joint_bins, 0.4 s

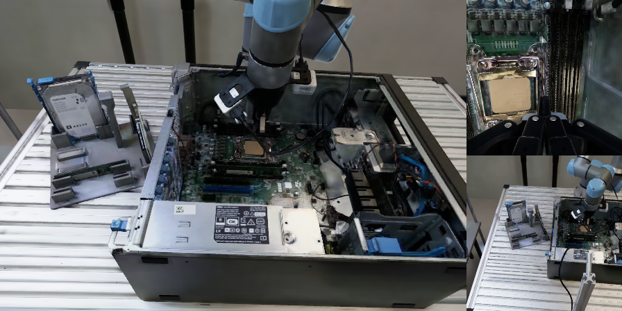R joints 61 -100 143 -122 -96 64, 278 -29 54, -22 1 -98, -98 3 22, 0. Camera 763 -112 477, -69 5 -72, 2 100 5

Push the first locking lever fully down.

129 130 129 125 128 129 0
